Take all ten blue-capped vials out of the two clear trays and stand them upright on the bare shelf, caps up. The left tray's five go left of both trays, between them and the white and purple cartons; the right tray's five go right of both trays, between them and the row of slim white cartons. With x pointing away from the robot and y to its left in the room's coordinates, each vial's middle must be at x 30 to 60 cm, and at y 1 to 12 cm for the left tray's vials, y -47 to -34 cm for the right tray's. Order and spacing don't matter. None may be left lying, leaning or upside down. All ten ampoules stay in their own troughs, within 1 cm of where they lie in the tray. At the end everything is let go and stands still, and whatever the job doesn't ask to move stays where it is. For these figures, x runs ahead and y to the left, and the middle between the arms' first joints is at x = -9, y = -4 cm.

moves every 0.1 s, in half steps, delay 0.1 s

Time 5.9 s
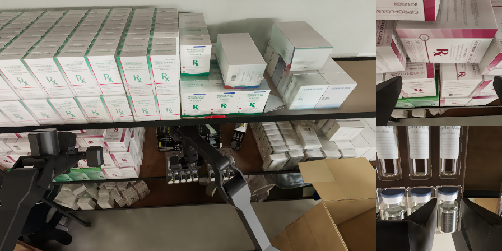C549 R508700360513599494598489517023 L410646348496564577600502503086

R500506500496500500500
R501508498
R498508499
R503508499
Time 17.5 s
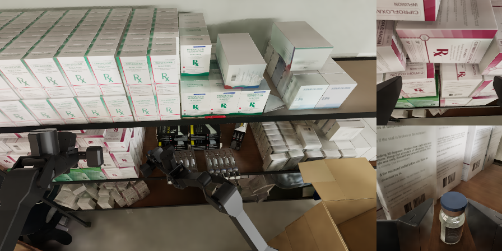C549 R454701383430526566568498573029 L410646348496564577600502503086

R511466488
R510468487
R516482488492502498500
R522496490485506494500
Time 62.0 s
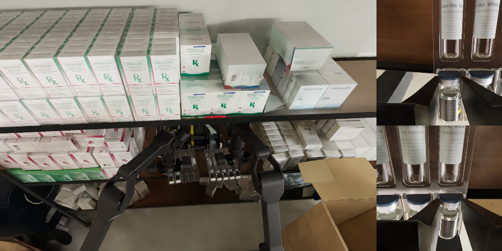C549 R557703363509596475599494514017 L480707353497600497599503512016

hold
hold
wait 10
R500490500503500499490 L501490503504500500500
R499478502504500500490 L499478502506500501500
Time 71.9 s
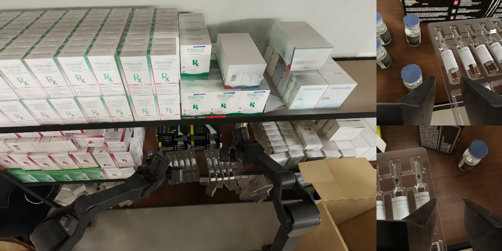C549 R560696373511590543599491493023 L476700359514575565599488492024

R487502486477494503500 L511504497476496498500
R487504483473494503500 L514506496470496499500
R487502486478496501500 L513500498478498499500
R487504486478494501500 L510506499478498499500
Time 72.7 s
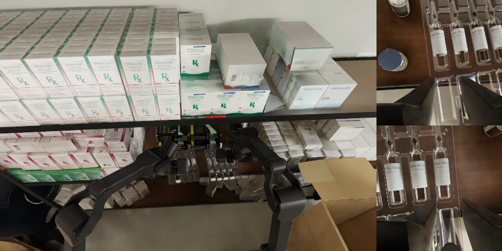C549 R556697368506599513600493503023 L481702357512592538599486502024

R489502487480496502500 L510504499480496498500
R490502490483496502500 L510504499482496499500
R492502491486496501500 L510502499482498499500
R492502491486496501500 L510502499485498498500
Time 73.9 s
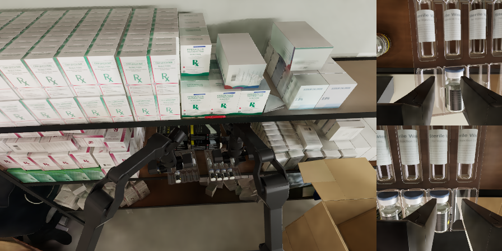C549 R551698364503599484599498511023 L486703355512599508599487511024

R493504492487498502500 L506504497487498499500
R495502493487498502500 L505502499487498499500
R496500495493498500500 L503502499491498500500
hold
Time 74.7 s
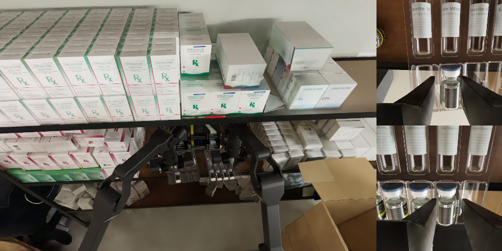C549 R550699362502597477599501512023 L487703354513599499598487514024

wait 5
R499502502 L504504500
R498506503497500501500 L507506500
R498506503 L506506501
R497506501496500500500 L506506501
L503504502
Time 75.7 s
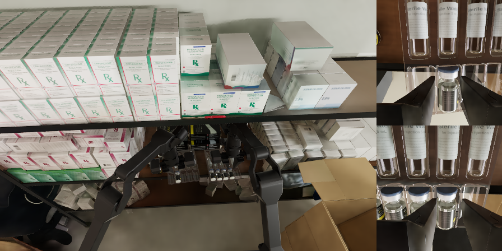C549 R550700363503597476599501513023 L488705355513599499598487514024

R498504499 L503504499498502499500
R500508500497500501500 L501506498496502500500
R499508497 L503506499
R498508499496500500500 L503506499497500498500
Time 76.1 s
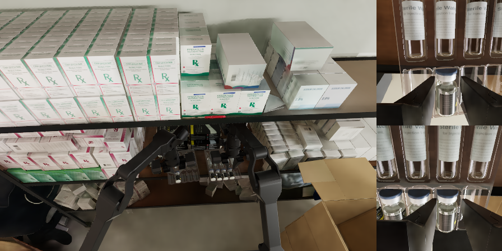C549 R550701363503596474599501513023 L488706354513599497598488514024

R501508498 L500508500
R500506500 L500506500
R501506498 L501506498
R501508498 L500504500
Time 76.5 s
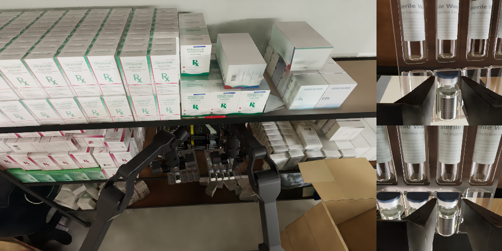C549 R550703363503596472599501513023 L489707354514599496598487514024

R499506497500500500486 L500504500499500502486
R500502500500500500486 L500500500499500502486
R500500500500500500491 L500500500500500500492
R500500500500500500493 L498500499500500500494
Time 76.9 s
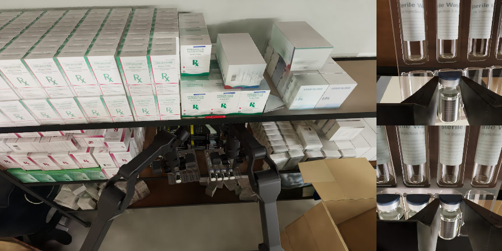C549 R550703363503596473599501513017 L489708354513599496598487514016

R501500498498502499493 L500500500500500500494
R501500498498502499493 L500500500500500500494
hold
hold
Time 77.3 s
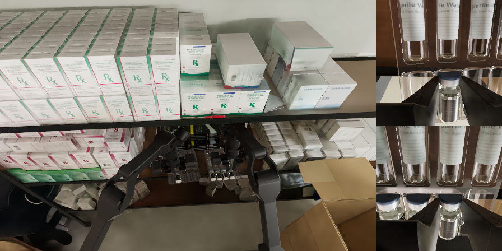C549 R550703362503596472599501513017 L489708354513599496598487514016

hold
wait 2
R501490503503500502490 L499490502502500501490
R501478503506500501490 L499476502506500501490
R500470504513500501490 L500468504515498502504
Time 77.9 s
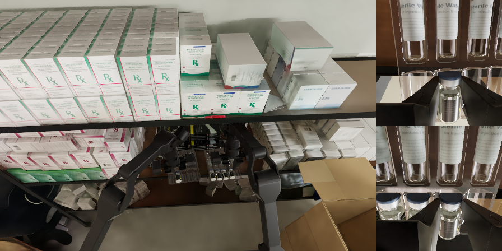C549 R550702363503596473599501512017 L489707354513599496598487514016

R500468504520500502490 L500468504520496502500
R502476501528502500490 L495480501517498503500
R504486500533506498490 L489488499514500503500
R509488500538508499490 L483492497517502503500
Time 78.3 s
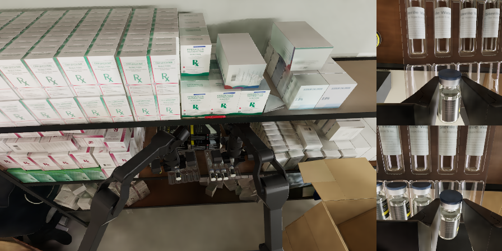C549 R550696363502599488599499512017 L488702355512599508598487514016

R511484504540508498490 L481490496520502502500
R516482504536508498490 L477488496524502502500
R519482504532506497490 L476488493528504504500
R517484503524506498490 L479490497526504503500
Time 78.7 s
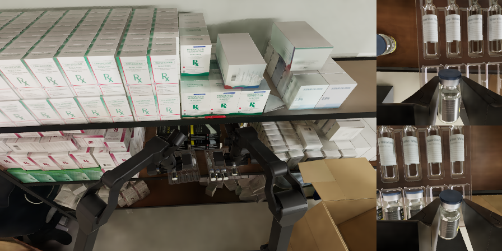C549 R553692363504599516600495505017 L483699355510596525599487509016

R519490504522504499490 L477492496524502502500
R523492504522504499490 L474490497529502502500
R523496504519504499490 L474492497528502504500
R520496505519504499490 L475492500526502503500
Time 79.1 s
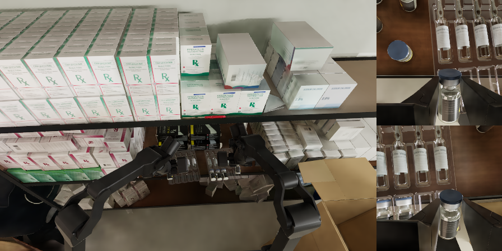C549 R557690363506595530600493501017 L479698355509590542599488505016

R521498507521504500490 L475492500527504501500
R524500507522504499490 L473494499530504503500
R523502508520504498490 L472494500530502503500
R520502509520504498490 L471494502530502503500
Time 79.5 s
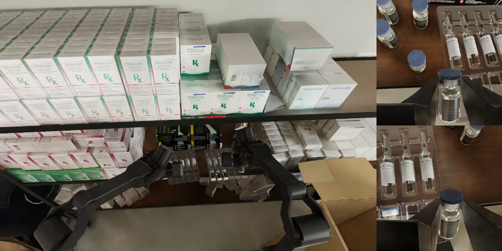C549 R562690364508590543600493497017 L473696356509580559599489500016

R522506510522504499490 L469496501530502503500
R518506508519504499490 L476496502526502503500
R520506509520504498490 L476498502526502503500
R521506512523504497490 L473498503529504502500
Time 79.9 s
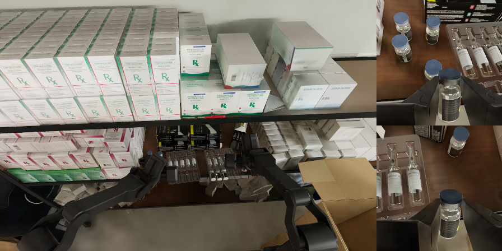C549 R566691366510583555599492493017 L468696357509568573600491496016

R518508513522504499490 L473500503526502503500
R518506513522504499490 L476500505526504503500
R517508514523504500490 L474504506529504502500
R518508517524506498490 L472506509533504503500
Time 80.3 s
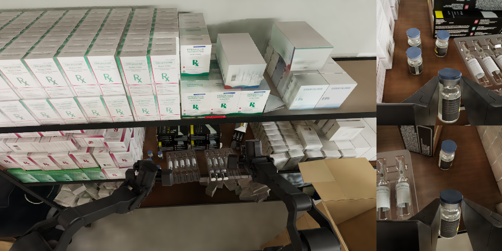C549 R569693368512575565599493490017 L464696358510555583600493493016

R520508518526506499490 L473506510532502504500
R520510518526506499490 L478508510530502503500
R519510515524506498490 L482510511528502504500
R511506513517504498490 L489510507520502502500
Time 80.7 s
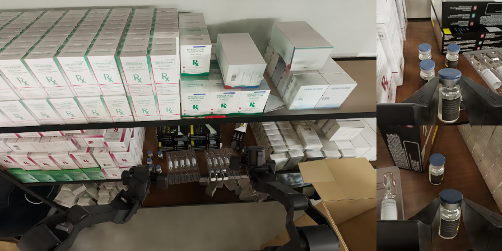C549 R573695371516562577599494485017 L459697361511536593599498489016

R509506512514502499490 L493512505515502502500
R510506510514502499490 L494512506515502502500
R512508511514502499490 L496514507515502502500
R510508510514502499490 L496510507515500502500
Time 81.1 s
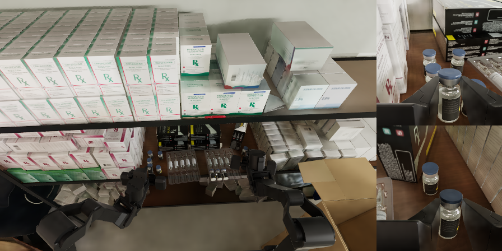C549 R575697373518552584598495482017 L457699364511523597599501488016

R508506509513502498490 L495512504512500502500
R504504505507502500490 L498506503508500502500
R506502506507502500490 L499508502
R505504507509502500490 L499510502503502499500
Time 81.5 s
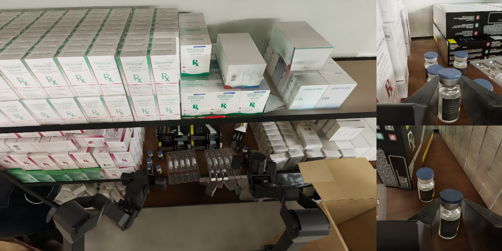C549 R576698375520546586598495480017 L457700364512518598599502488016

R506504506510502499490 L501508503
R506504506507502500490 L499508502504500500500
R506504506507502500490 L502510501
R503504506507500500490 L502506501
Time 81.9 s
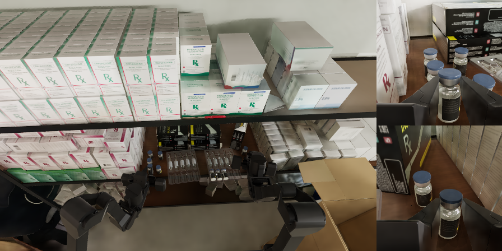C549 R578699376521541589598496478017 L457702365512515598599502487016

R506504506507502500490 L499510502502500501500
R503504506507502500490 L499510502
R504504505507502500490 L501506503504500500500
R503506502 L500508500
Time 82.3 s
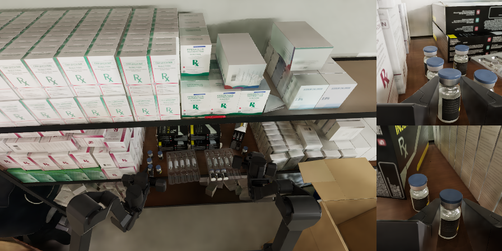C549 R579699377523536591597497477017 L457704365512514598599503487016

R503510499 L502508501
R501510498 L502508501
R500508500 L500508500
R500506500 L498506499
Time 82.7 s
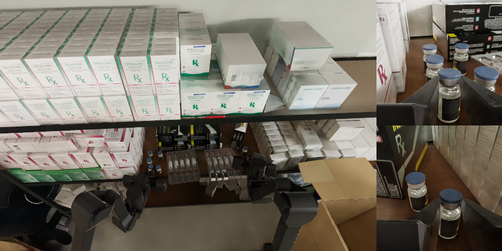C549 R579700377523535591597497477017 L457705365512512598599502487016

R498504499 L500504500
L500506500
R501506498
R498504499
R501504498 L498504499
R501504498
hold
R498502499498498499514 L498502499500500500515
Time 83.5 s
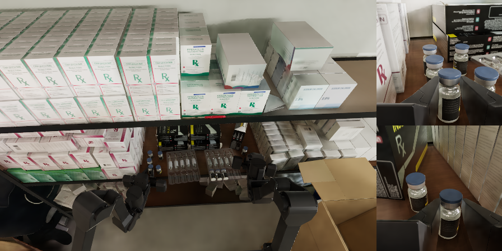C549 R579700378523534591597498476017 L457705366512512599599502487016

R500502500498500499514 L501502498500500500515
R500502500500500500512 L498502499497500501510
R499496502
R499494502
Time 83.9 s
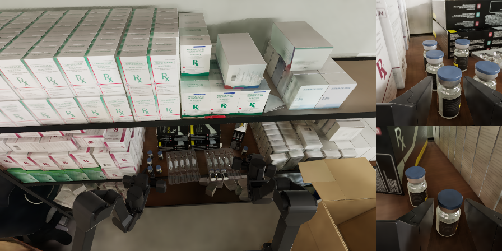C549 R579701377523535591597497477029 L456706365512514598599503488029

hold
hold
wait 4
R499488495 L500488493
R498476487 L499478486
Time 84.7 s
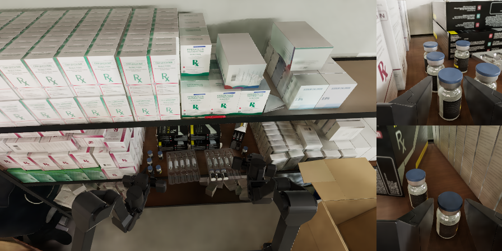C549 R579700377523535591597497477029 L456705365512514598599503487029

R497468485 L498470483
R497470485 L497468485
R493484489493500500500 L499472486497502501500
R488496493486498501500 L499474486493502500500
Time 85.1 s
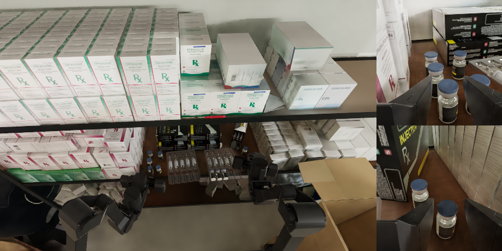C549 R578695374522536591597496477029 L456699362513514598599504487029

R487502495484496500500 L499474486490502501500
R489500496486498501500 L499478486490502501500
R487500495487498502494 L499478486490500501500
R485502494486496501494 L497476485488500500500
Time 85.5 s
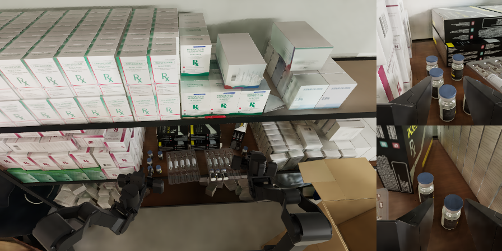C549 R575695373520546587598495480027 L456694359513521597599503486029

R487500495486498501500 L498476483487500502500
R486500497486496501500 L499474486487500502500
R492500498490498501500 L500484491493500500500
R490502497488498500500 L499484490493500500540
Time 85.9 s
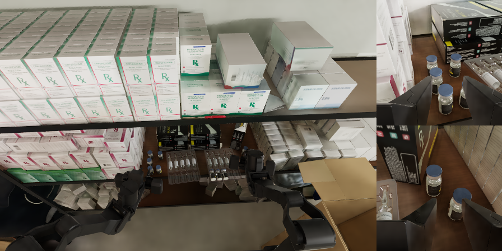C549 R573695372518554582598494482023 L455690356513529595599503486029

R487502495486498501500 L498480487490500501540
R482500495483496502500 L497474485486500501525
R487498495486496501500 L498482487488500500500
R483500493480496502500 L501490494
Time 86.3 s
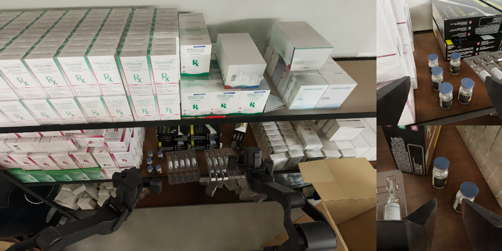C549 R571695372517561577599493485023 L455686353512536593599503486070

R477502492473496503500
R471502490469494501500
R472502489469494501500
R473502487468494503500
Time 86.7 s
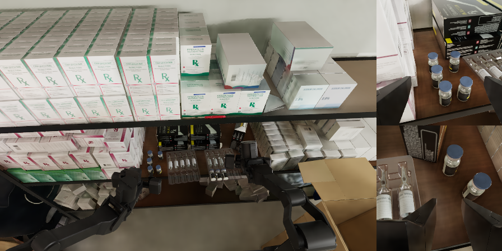C549 R566695370513574565599492489023 L455686352512537592599503486069

R475502488468494503500
R472504489468494503500
R472504489468494503500
R473504487468494503500
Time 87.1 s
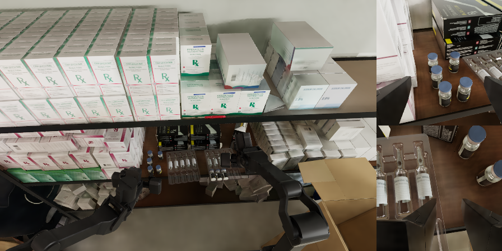C549 R560695368509588546600492496023 L455686352512537592599503486069

R475502488469494501500
R475502488469494501500
R473502487468494503500
R484502491481498501500
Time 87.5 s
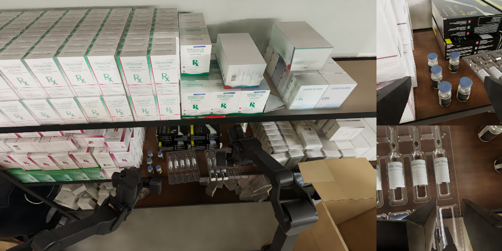C549 R555696366506596526600493502023 L455686352512537592599503486069

R485502494483498502500
R483502493478496501500
R485500494481496501500
R484502491481496501500
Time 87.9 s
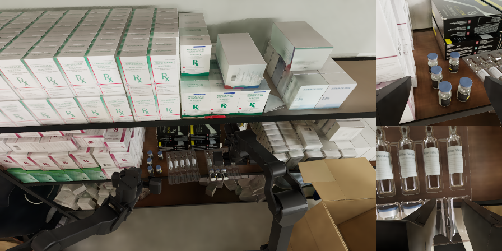C549 R552696365505599515600495504023 L455686352512537592599503486069

R483504493481496501500
R486504492481496501500
R490502494487498502500
R490502497490498501500
